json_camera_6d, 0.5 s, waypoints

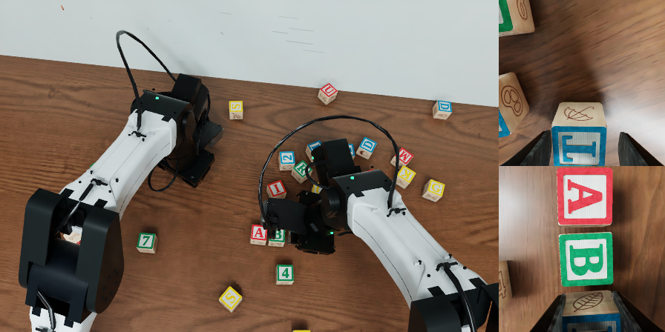R 82 127 767, -38 38 84, 7 -90 43, 29. L -119 15 830, 4 37 93, 85 48 -23, 46. Camera 777, 3 -46 -89
{"right": {"position": [0.082, 0.127, 0.767], "rotation": [-0.923, -0.225, -0.313, 0.072, -0.898, 0.433], "gripper": 0.029}, "left": {"position": [-0.119, 0.015, 0.830], "rotation": [0.530, -0.794, 0.296, 0.847, 0.480, -0.228], "gripper": 0.046}}

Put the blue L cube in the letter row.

{"right": {"position": [0.081, 0.137, 0.781], "rotation": [-0.924, -0.237, -0.299, 0.078, -0.884, 0.461], "gripper": 0.018}, "left": {"position": [-0.122, 0.015, 0.838], "rotation": [0.523, -0.800, 0.293, 0.851, 0.477, -0.220], "gripper": 0.047}}
